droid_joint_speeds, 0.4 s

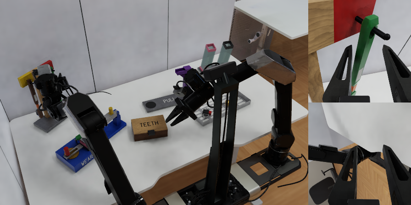R joints 57 102 -66 3 19 72, 198 63 130, 12 78 -61, -6 -61 -79, 33. L joints 14 122 -84 -37 -32 -9, 578 378 208, 95 -30 -8, -28 -94 16, 41. Camera -504 504 922, 68 -36 -65, -48 -88 -1

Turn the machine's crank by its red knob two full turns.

[0.00, 0.00, 0.00, 0.00, 0.00, 0.00, 0.65, 0.14, -0.34, 0.61, -0.13, -0.13, 0.10, 0.57]
